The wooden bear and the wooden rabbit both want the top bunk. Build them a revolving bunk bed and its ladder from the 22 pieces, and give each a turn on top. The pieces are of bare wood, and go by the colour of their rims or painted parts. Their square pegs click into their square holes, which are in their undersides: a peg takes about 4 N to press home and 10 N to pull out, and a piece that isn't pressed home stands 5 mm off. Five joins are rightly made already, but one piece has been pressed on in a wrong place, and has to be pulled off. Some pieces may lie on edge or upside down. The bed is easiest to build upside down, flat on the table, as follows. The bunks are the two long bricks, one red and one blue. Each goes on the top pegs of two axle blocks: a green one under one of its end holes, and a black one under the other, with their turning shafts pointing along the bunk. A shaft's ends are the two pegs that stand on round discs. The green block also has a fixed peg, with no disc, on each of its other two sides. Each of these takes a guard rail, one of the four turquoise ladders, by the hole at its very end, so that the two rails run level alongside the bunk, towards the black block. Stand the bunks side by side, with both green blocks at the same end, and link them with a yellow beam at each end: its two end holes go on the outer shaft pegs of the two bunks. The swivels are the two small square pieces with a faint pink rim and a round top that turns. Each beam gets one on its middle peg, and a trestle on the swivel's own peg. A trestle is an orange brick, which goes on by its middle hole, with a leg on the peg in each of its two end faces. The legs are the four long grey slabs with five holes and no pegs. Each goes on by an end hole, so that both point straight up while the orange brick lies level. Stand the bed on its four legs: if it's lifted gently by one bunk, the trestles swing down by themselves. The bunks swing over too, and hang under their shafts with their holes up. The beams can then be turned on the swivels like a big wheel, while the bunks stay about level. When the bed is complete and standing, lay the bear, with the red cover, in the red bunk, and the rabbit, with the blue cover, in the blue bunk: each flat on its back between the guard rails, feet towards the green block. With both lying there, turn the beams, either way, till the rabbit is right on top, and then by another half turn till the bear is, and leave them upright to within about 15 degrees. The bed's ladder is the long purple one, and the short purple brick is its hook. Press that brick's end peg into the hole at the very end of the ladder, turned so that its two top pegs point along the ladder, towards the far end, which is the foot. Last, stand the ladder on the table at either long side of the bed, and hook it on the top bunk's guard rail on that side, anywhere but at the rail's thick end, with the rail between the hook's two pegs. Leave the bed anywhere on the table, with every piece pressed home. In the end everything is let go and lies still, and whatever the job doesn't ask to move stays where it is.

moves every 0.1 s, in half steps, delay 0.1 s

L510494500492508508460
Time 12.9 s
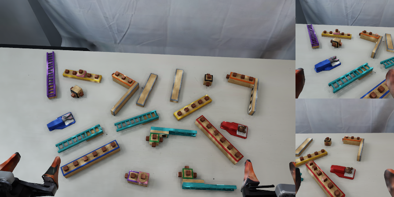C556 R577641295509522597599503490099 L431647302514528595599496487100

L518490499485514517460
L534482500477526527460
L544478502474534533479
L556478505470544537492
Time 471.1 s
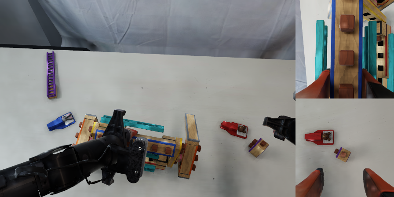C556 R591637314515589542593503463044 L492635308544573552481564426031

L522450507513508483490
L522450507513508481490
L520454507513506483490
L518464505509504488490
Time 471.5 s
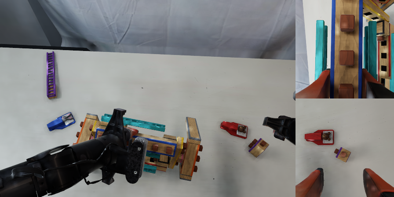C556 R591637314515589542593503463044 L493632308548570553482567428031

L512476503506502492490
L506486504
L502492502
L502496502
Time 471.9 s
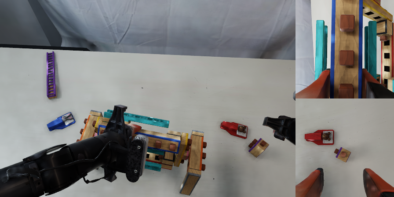C556 R591637314515589542593503463044 L495629309550567554483570430031

hold
hold
hold
hold
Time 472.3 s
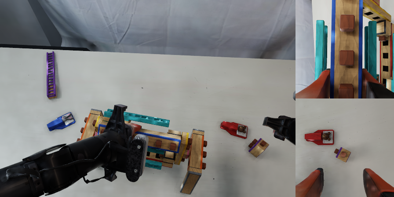C556 R591637314515589542593503463044 L495629309551567555483570430031

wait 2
L500504500
L500508502
L500512502
L500520500
L498526500
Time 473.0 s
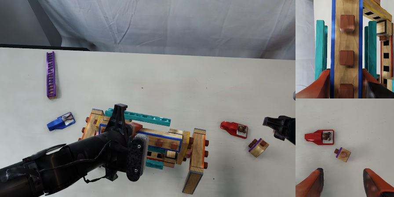C556 R591637314515589542593503463044 L495628309552565555485571431031

L498532500
L498534498
L498532498500500502490
L498532500
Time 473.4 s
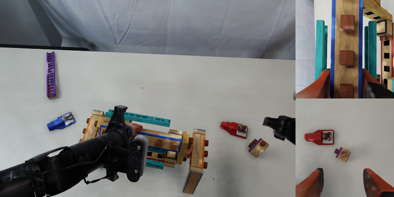C556 R591637314515589542593503463044 L495631310552564556486571431031

L498530498
L500526496
L500524496
L498522496496500506490
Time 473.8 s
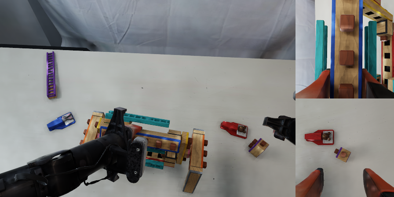C556 R591637314515589542593503463044 L495632310553563557486572432031

L498522496496500506490
L498522496496500506490
L498520496496500506490
L496518496
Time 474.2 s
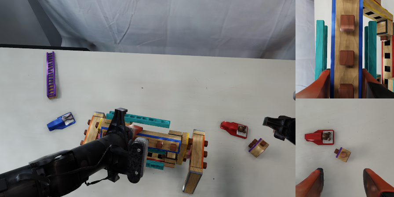C556 R591637314515589542593503463044 L495634310552564556486572432031

L496512498
L496510498
L496508498
L496508500
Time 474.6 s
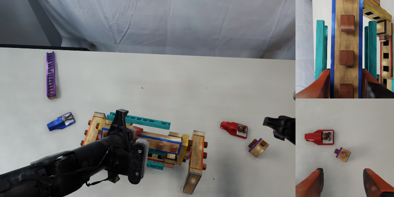C556 R591637314515589542593503463044 L496634309552565556485571432031

L496506500
L496506500
L496504500
L496504500
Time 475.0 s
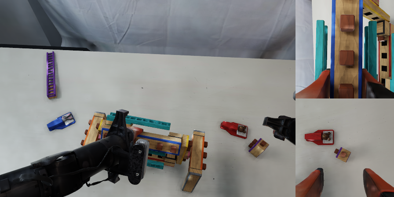C556 R591637314515589542593503463044 L496634309552565556485571432031

L496504500
L498504500
hold
hold
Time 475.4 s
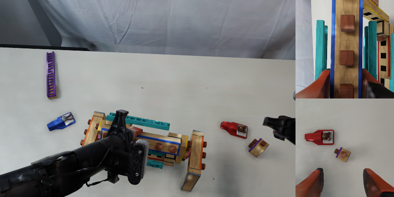C556 R591637314515589542593503463044 L495635309551565556484571431031

hold
hold
hold
hold
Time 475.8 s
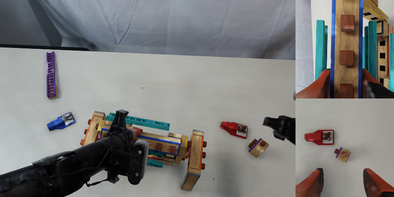C556 R591637314515589542593503463044 L495635309551565556484571431031

hold
hold
hold
hold
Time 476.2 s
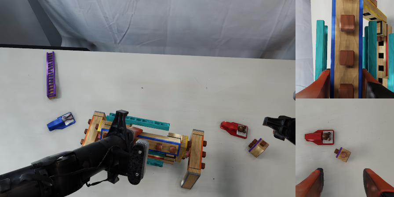C556 R591637314515589542593503463044 L495635309551565556484571431031

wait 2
L502502496
L504504490
L503506482
L499508478
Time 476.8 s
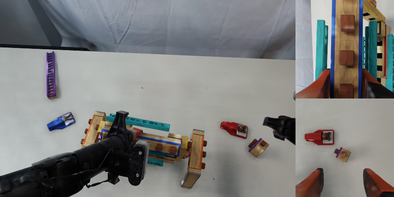C556 R591637314515589542593503463044 L495635309551565556485571431031

L497510472
L495510468
L494514466498504500490
L494516466
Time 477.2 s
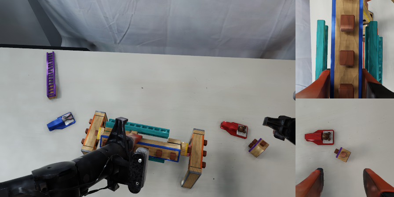C556 R591637314515589542593503463044 L495637305551565556485571431031

L494522466
L494526466
L492532466
L493534468
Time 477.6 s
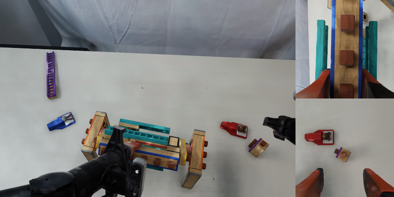C556 R591637314515589542593503463044 L494639301552565556485571432031

L493538472
L493540474
L493544478
L495546480
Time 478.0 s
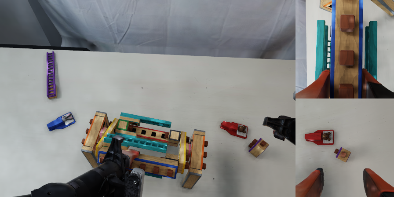C556 R591637314515589542593503463044 L493643298553564556486572432031

L495546482
L495548486496500506490
L495542488496500506490
L496540490496500506490
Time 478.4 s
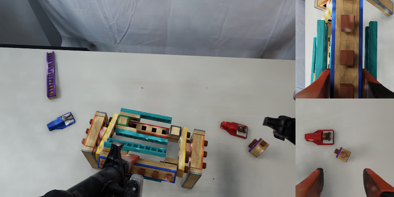C556 R591637314515589542593503463044 L493646297553563557487573433031

L496540490496502506490
L496540492496502506490
L496540492496500506490
L494538494496500506490
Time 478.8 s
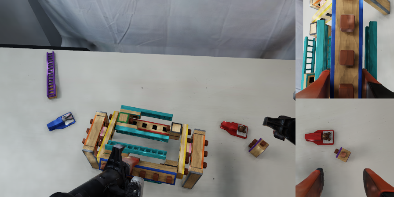C556 R591637314515589542593503463044 L493650296553563557486572432031

L494532496498500506490
L492528496498500506490
L492524496498500506490
L492520496498500506490
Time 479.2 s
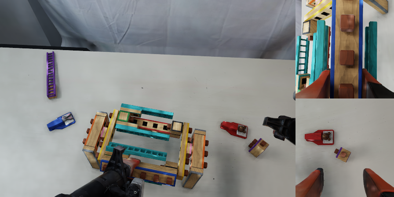C556 R591637314515589542593503463044 L494651296553563556486572432031

L492520496498500506490
L492520496498500508490
L494518496498500506490
L494516496
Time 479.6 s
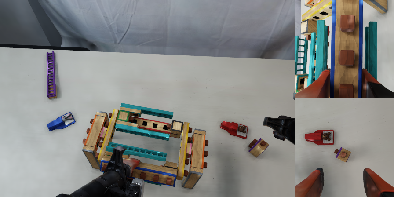C556 R591637314515589542593503463044 L494652296553563556486572432031

L494512498
L496508498
L498506498
L498506498
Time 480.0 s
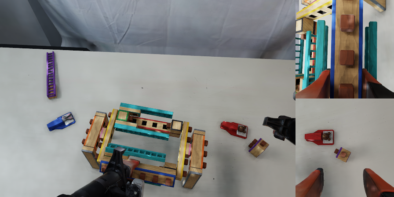C556 R591637314515589542593503463044 L493653296552564556485572432031

L498504498
L500500502500500500519
L502496502500500498519
L494488496500500498516
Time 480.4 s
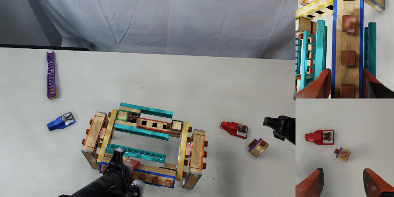C556 R591637314515589542593503463044 L493654295553565555484571431041

L486476497
L471460489506496500500
L461448484508494502500
L451442482508492502500
